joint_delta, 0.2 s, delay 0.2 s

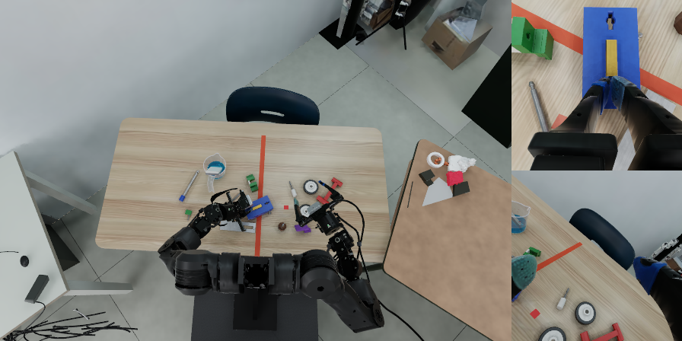R joints -41 42 14 120 12 14 10, 267 -169 285, 87 47 -15, 48 -77 41, 92. L joints -18 -29 53 68 -20 -29 11, 263 34 48, 28 -65 -71, -91 -41 2, 0. Camera -41 -6 1324, 35 1 -94, 2 -100 -1

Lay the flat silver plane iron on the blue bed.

L507431499549511476455541
